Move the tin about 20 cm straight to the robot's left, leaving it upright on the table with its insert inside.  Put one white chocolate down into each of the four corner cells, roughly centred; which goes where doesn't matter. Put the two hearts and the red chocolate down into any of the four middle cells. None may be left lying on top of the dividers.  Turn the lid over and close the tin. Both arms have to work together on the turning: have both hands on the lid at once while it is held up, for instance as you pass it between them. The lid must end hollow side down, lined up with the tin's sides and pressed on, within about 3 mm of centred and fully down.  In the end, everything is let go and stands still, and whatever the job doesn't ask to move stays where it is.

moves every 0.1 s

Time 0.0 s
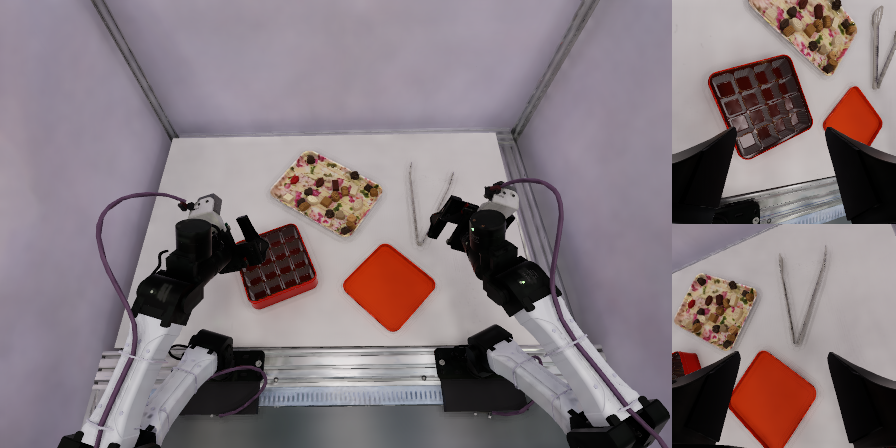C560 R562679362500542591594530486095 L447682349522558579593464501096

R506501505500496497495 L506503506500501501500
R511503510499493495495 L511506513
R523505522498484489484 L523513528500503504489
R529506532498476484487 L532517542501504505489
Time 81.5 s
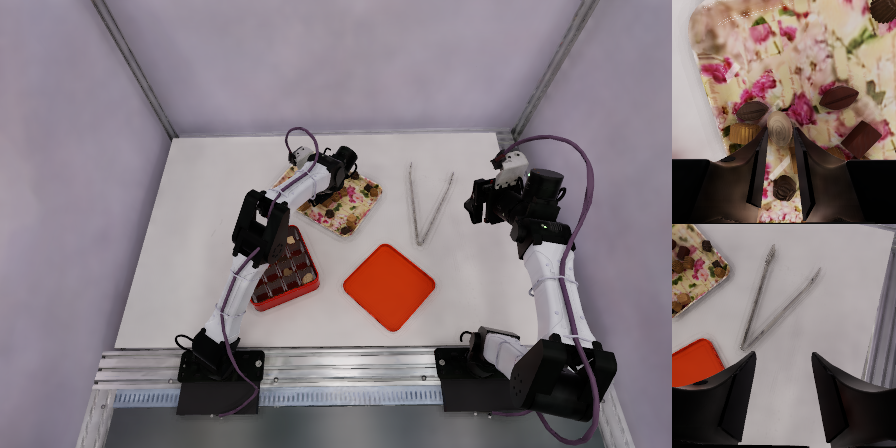C560 R581684379476551582596502527061 L476732415455577545572501569029

hold
hold
hold
hold
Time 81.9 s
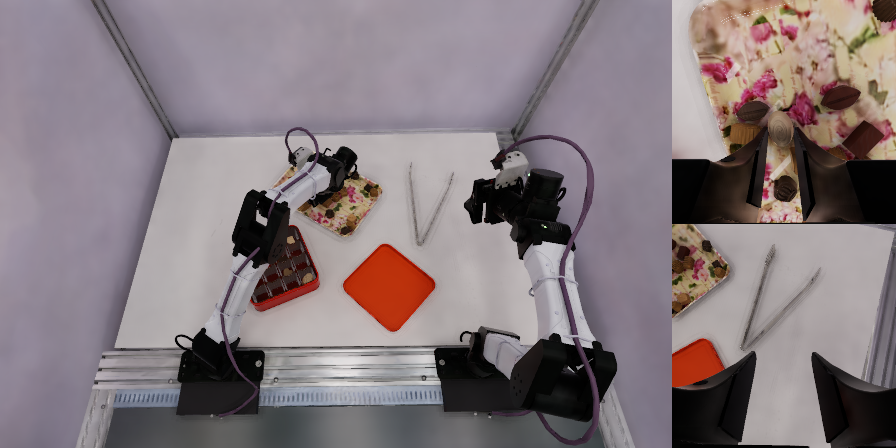C560 R581684379476551582596502527061 L476733415455577545572501569029

L500499500499500500487
L500499500499500500487
L500499500499500500491
L500499500499500500494
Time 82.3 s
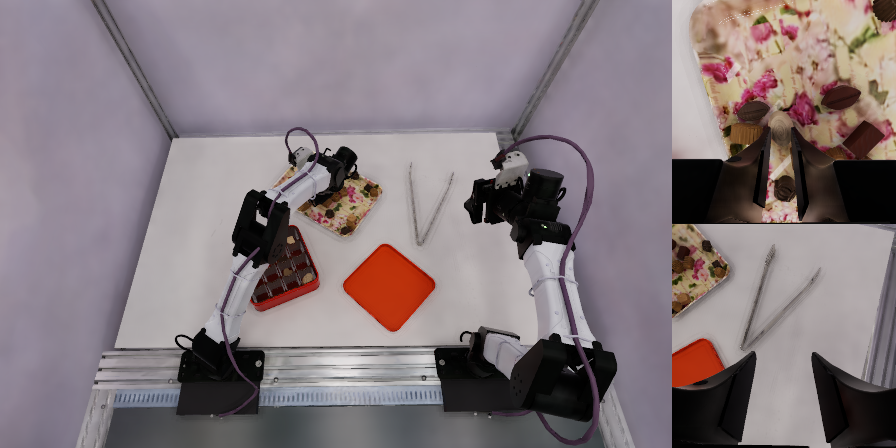C560 R581684379476551582596502527061 L476733415455577545572502569023

L501499500499500500494
L501499500499500500494
L501489501500501500504
L501481501499502499500
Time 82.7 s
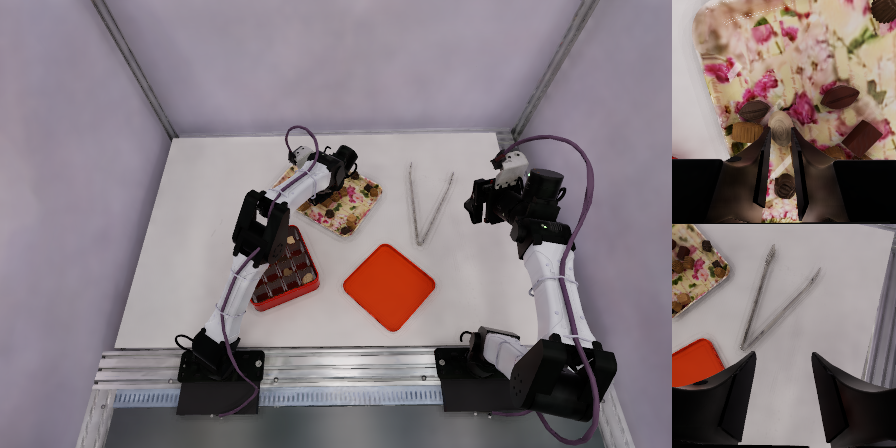C560 R581684379476551582596502527061 L476731415455577545572502569023

L500460499498504499500
L500441497498506499500
L492440476495515499500
L482446453492524499500
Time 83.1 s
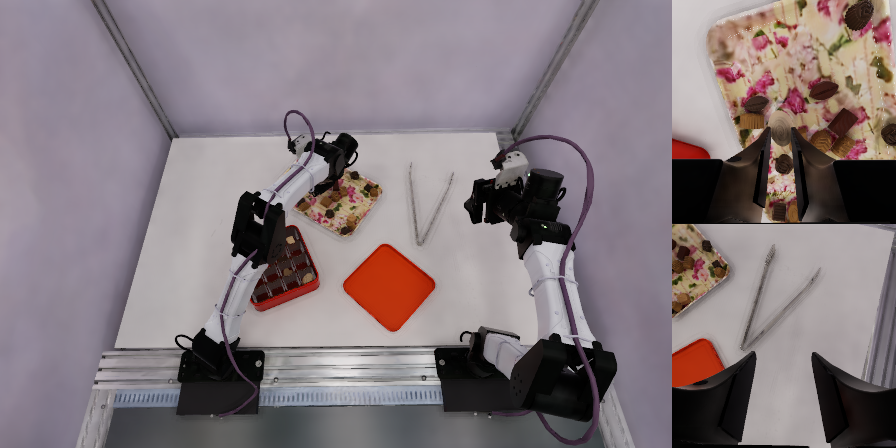C560 R581684379476551582596502527061 L476721412458579544576505564023

L473463430489531498500
L476469430493535494500
L479481437496537491500
L480494439496538492500
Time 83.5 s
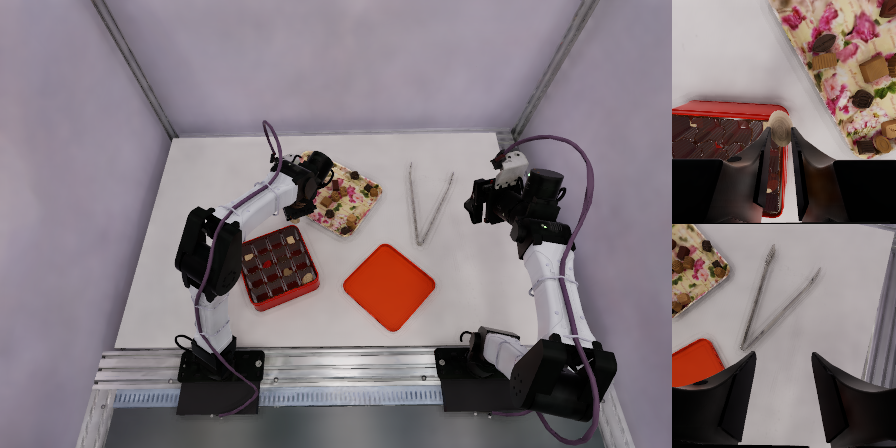C560 R581684379476551582596502527061 L465714385472586542592511538023

L481501439495538492500
L481502437495539492500
L481501435495539492500
L480501433494539492500
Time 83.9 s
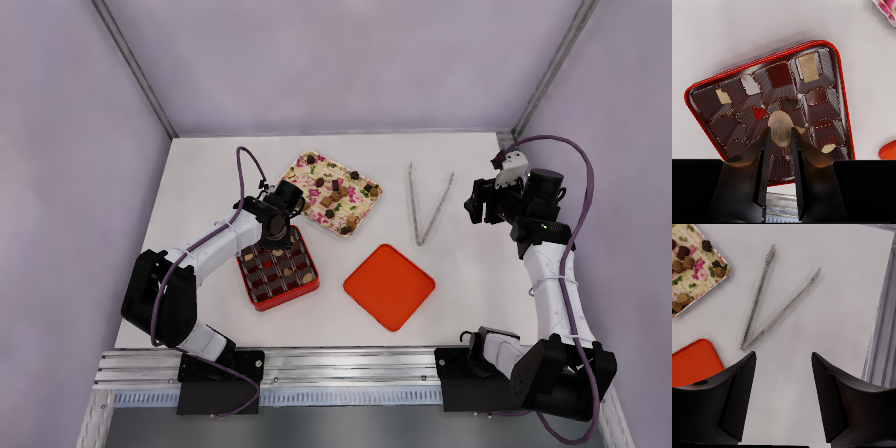C560 R581684379476551582596502527061 L457715362491591539600508504023

L481502434494538493500
L482505435493537494500
L485507444493531496500
L488509454493526497500
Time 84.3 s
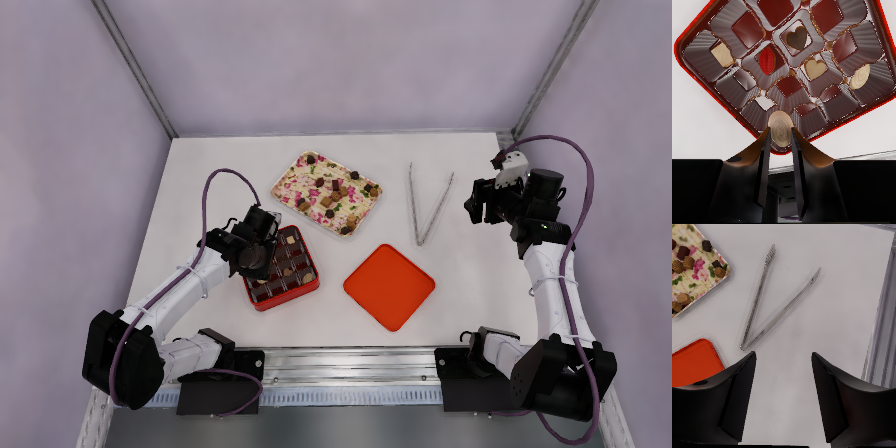C560 R581684379476551582596502527061 L450715344507593536597503475023

L494508472495518498500
L498508483496512498500
L501506491497507498500
L501506495499505498500
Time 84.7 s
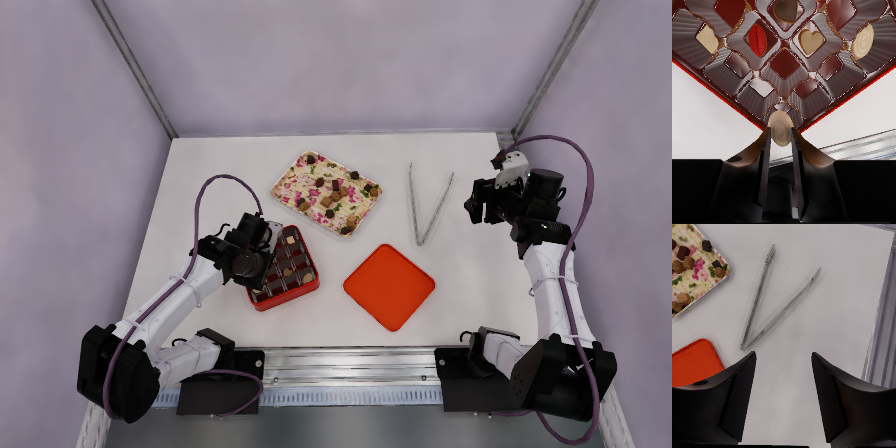C560 R581684379476551582596502527061 L449715340511594531594501465023

L501506496499503498500
L501505496499503498500
L501504498
L502501500
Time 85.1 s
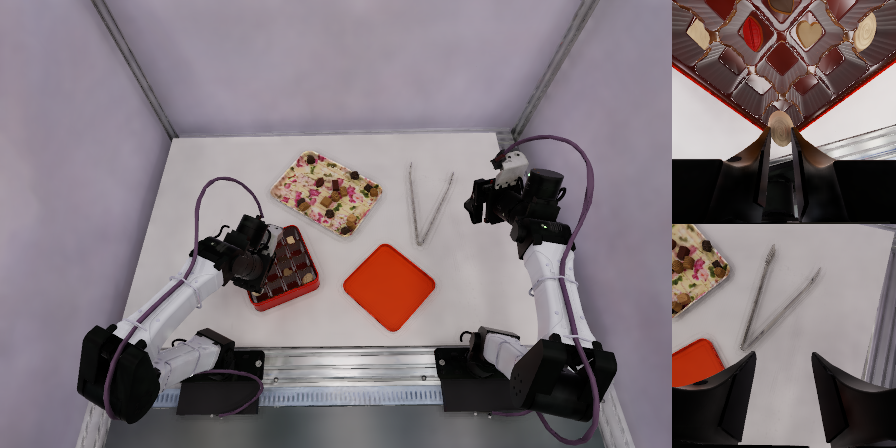C560 R581684379476551582596502527061 L449717338512595529593500463023

L502500502
L502499502
L501500503
L501500502
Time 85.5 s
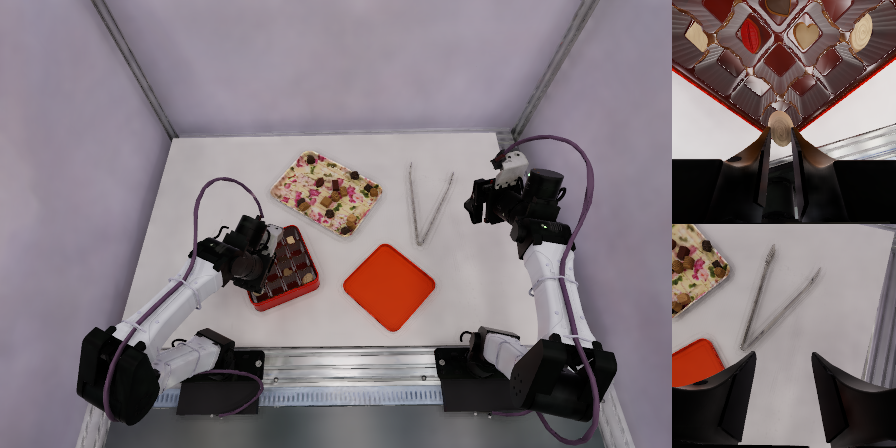C560 R581684379476551582596502527061 L449717338513595529592499462023

hold
hold
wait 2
L499506499498499502500
L499512499495499503500
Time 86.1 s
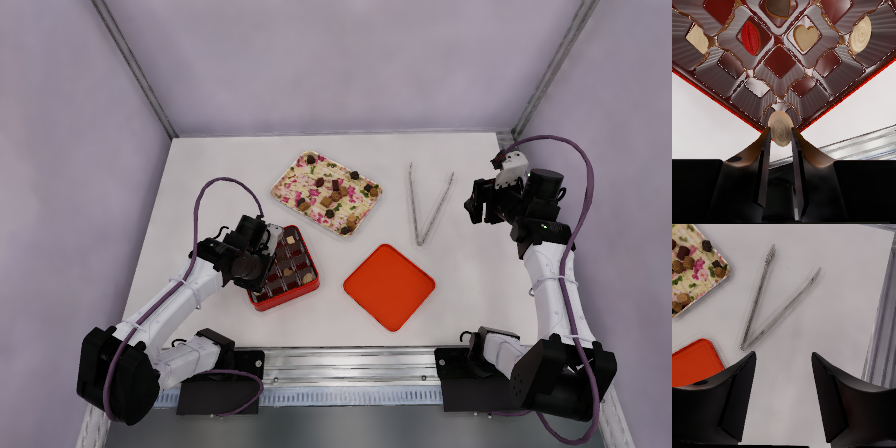C560 R581684379476551582596502527061 L449717338513595530592499462023

L499517499492499504500
L499518499491499505500
L499516499493499505500
L499512500495499503500
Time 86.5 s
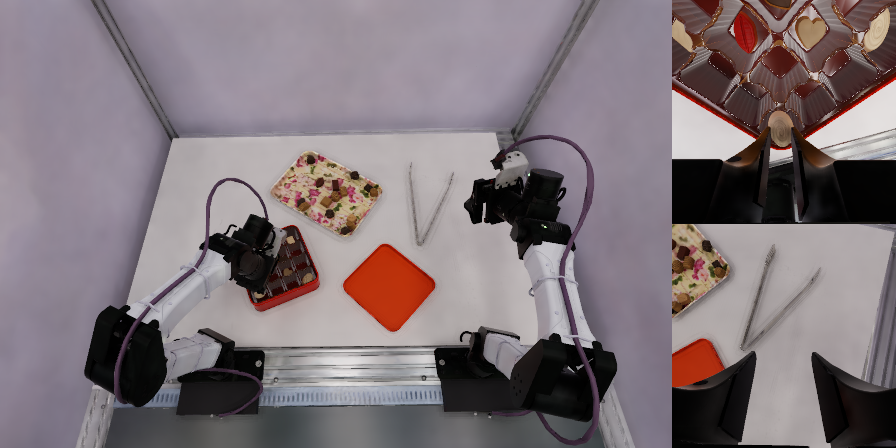C560 R581684379476551582596502527061 L449722338510597522592499462023

L499510500496499503500
L499511499495499503500
L498512498494499504500
L498511498494499504500
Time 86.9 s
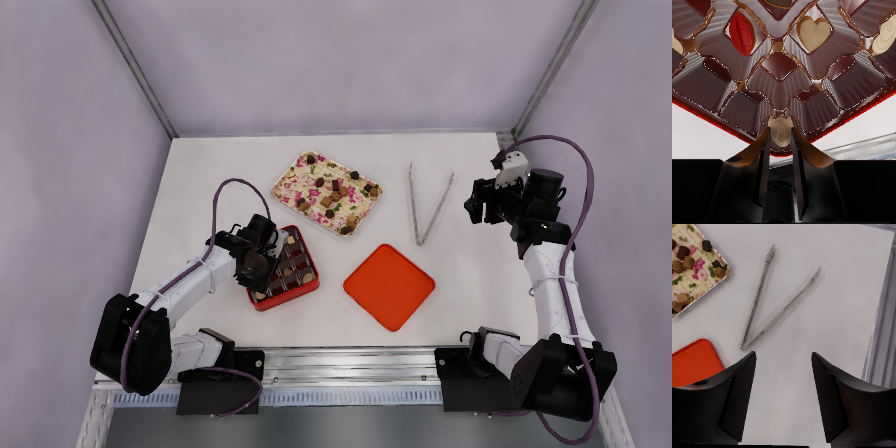C560 R581684379476551582596502527061 L449725338508598518592499462023

L498508499496499503500
L499504499498499502500
hold
hold
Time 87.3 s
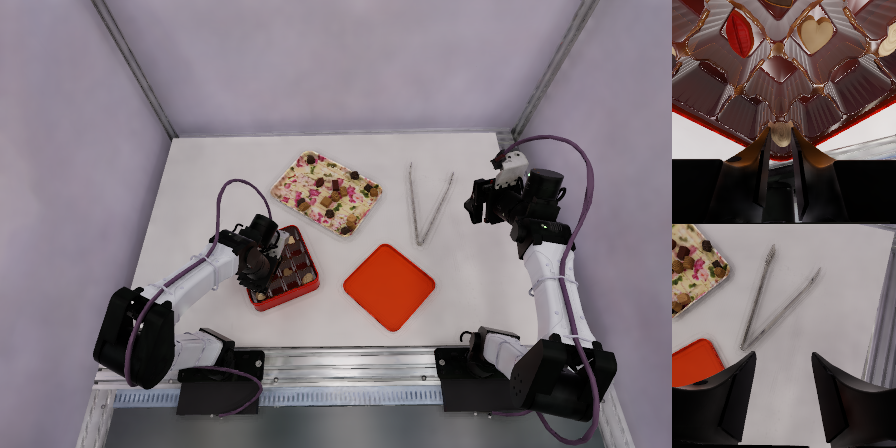C560 R581684379476551582596502527061 L449726338507598516593499462023

L498501499
L498501499
L498501498
L499501498
L499501498
hold
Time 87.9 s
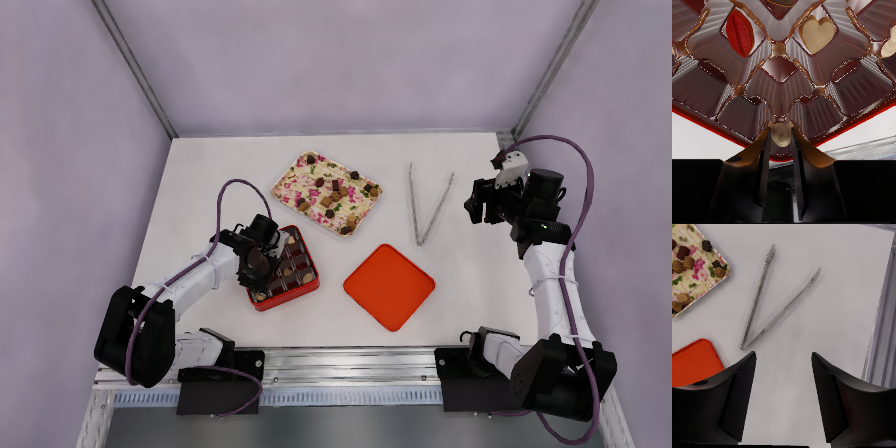C560 R581684379476551582596502527061 L449726338507599516593499463023

hold
hold
hold
L499500499499501501514
L500499499499501500505
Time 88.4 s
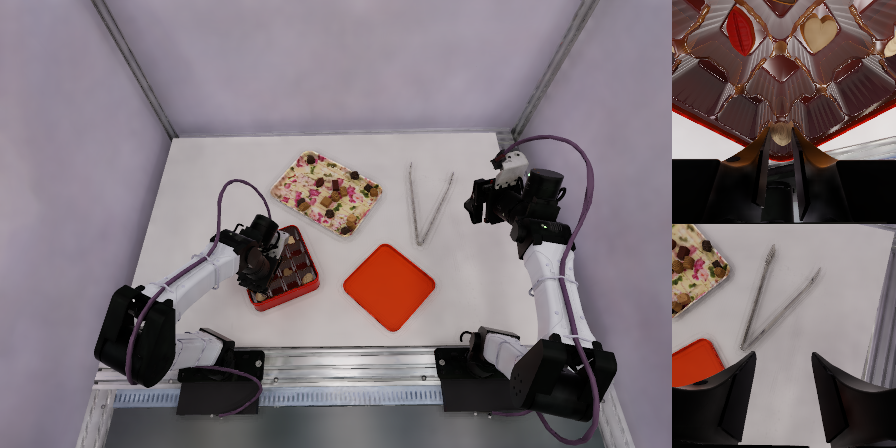C560 R581684379476551582596502527061 L449726338506599515593500463028

hold
L501499501500501500495
L501499502
L501499502
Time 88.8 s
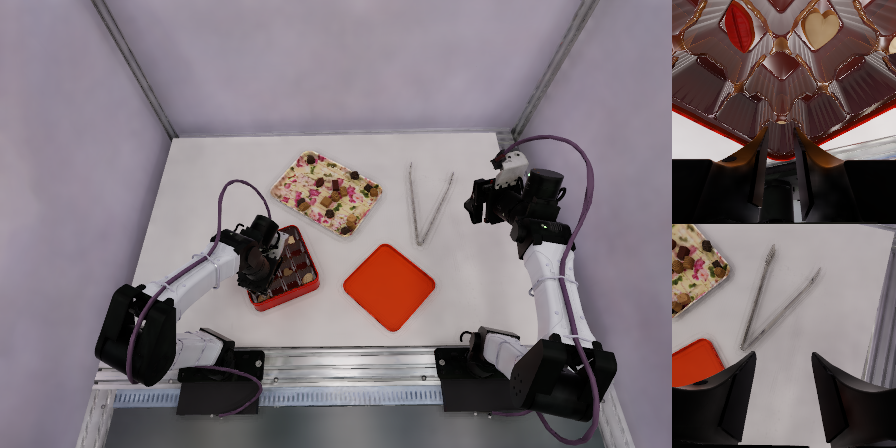C560 R581684379476551582596502527061 L449727337506599514593500463028

L501498502
L501488502506500497500
L501478502510500495500
L501465503516498493500
L501456502519496491500
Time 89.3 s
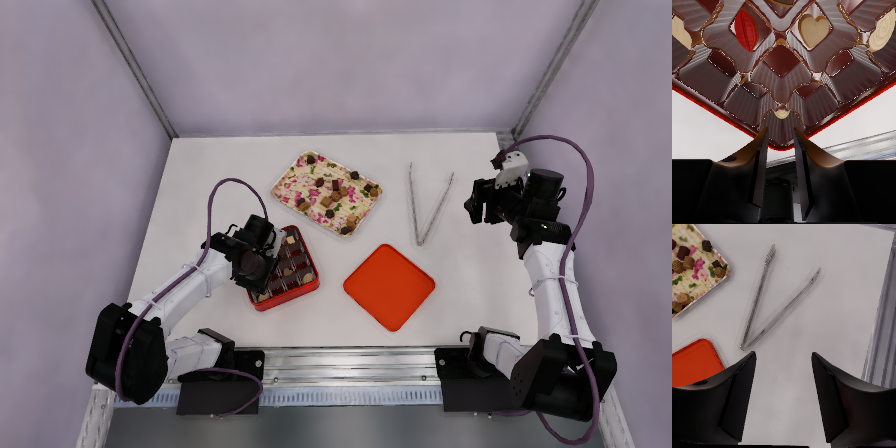C560 R581684379476551582596502527061 L449720338510597524593499463028

L493466508516484494500
L485477516511472495500
L476492527507461496500
L468500535507455496500
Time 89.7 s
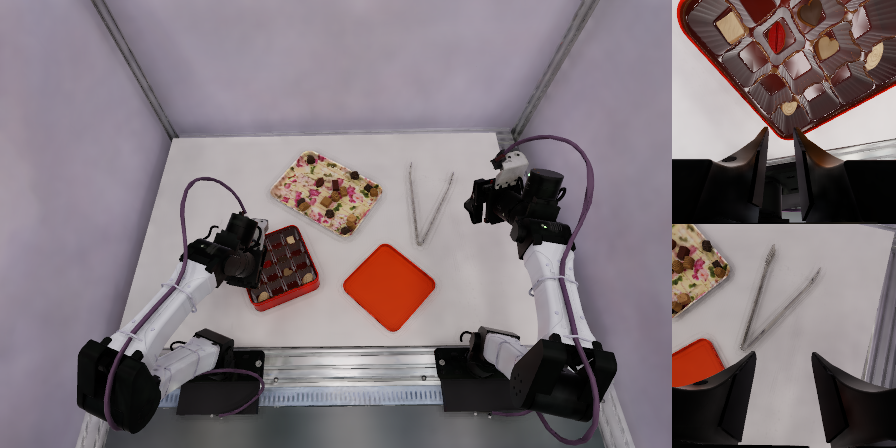C560 R581684379476551582596502527061 L444715341507593535599498486028

L468502540509454496500
L471501543511455496500
L477500538511463497500
L482499534511470497500
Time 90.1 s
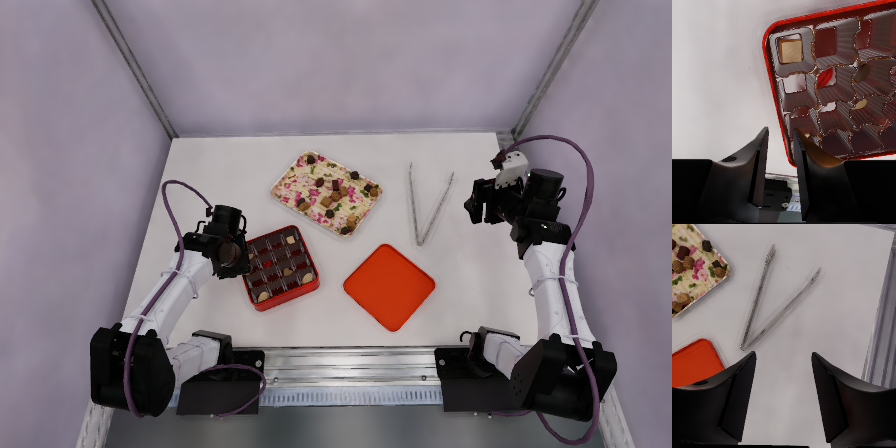C560 R581684379476551582596502527061 L435717349493592538597497526028

L490495526510481498500
L494494521509488499500
L497493516507493499500
L498494514506495500500
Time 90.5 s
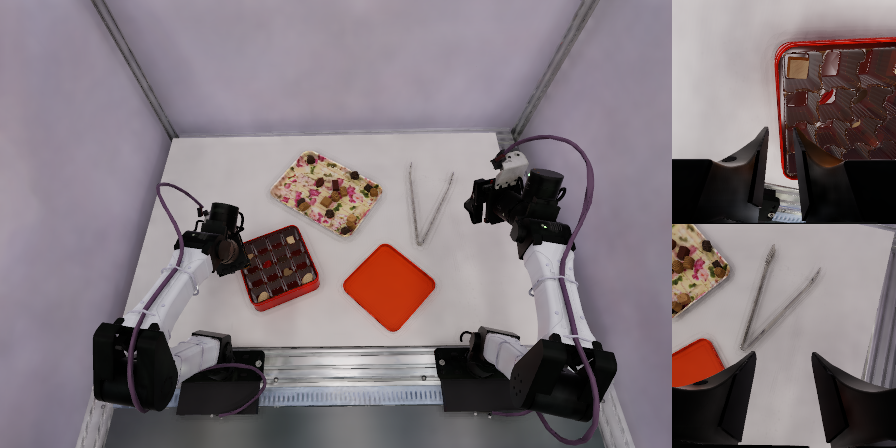C560 R581684379476551582596502527061 L433717352490591540593495536028

L498494513506496500500
L498493512506497500500
L498493511505497500500
L499495508504498500500
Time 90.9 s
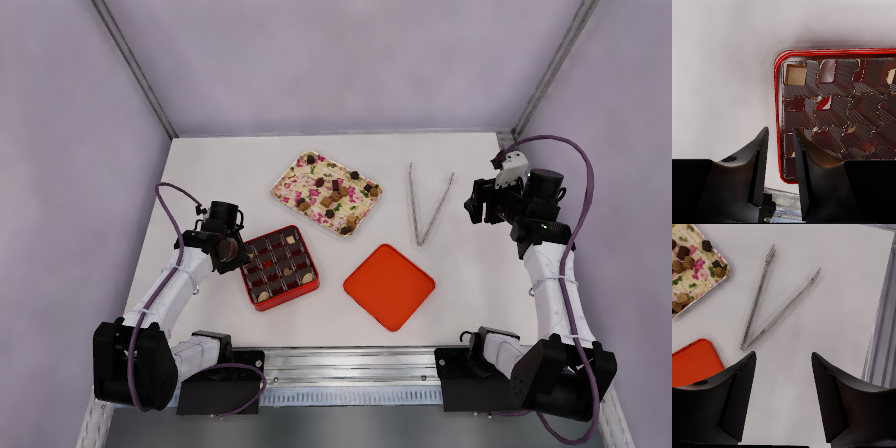C560 R581684379476551582596502527061 L433716354489590542592494538028

L499497505
hold
hold
hold
